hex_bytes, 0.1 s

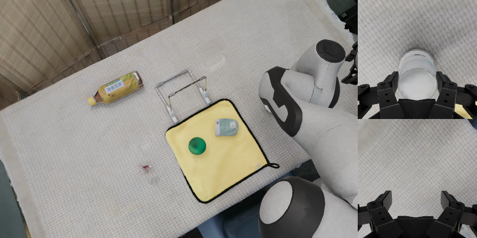R 550 863 395, 0 100 0, -27 0 -96, 72. L 354 931 322, 0 100 -1, -9 -1 -100, 55. Camera 1018, 0 97 26, 100 0 0

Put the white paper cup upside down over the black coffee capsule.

80080080080080080026A8007FF8058008008005AA
